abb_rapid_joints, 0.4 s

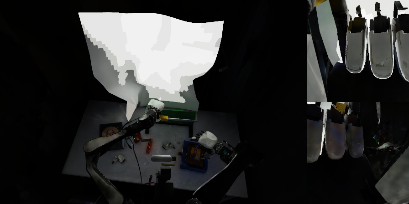R joints -88 -26 44 -5 85 -42, 310 -235 187, -18 70 -69, -83 -49 -28, 96, tips 38 133 71, 41 7 80, 26 76 7, 41 75 -8, 54 72 -21. L joints -4 -78 64 57 44 2, 502 -9 236, -11 -61 -79, 98 -22 3, 18, tips 46 -92 66, 45 -47 69, 25 -71 7, 30 -78 -18, 50 -69 -22. Camera -93 22 1288, 56 0 -83, -2 -100 -2
T_ROB_R: MoveAbsJ [-87.7,-25.9,43.6,-4.6,85.2,-41.7], vmax, fine, tool0;
T_ROB_R: g_MoveTo 96.0;
T_ROB_R: Set_thumb [38.1,133.3,70.7];
T_ROB_R: Set_index [40.7,7.2,79.8];
T_ROB_R: Set_middle [26.1,75.7,6.5];
T_ROB_R: Set_ring [40.7,74.5,-7.5];
T_ROB_R: Set_little [54.4,72.2,-21.2];
T_ROB_L: MoveAbsJ [-3.9,-78.2,64.3,56.5,44.5,2.4], vmax, fine, tool0;
T_ROB_L: g_MoveTo 18.4;
T_ROB_L: Set_thumb [45.7,-92.0,66.1];
T_ROB_L: Set_index [44.6,-47.4,68.6];
T_ROB_L: Set_middle [25.4,-71.1,6.6];
T_ROB_L: Set_ring [30.0,-77.8,-17.5];
T_ROB_L: Set_little [50.5,-69.0,-21.6];

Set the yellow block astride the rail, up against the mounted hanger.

T_ROB_L: MoveAbsJ [-4.0,-83.0,69.7,56.7,48.6,1.0], vmax, fine, tool0;
T_ROB_L: g_MoveTo 0.0;
T_ROB_L: Set_thumb [45.6,-92.8,66.3];
T_ROB_L: Set_index [44.6,-46.6,68.9];
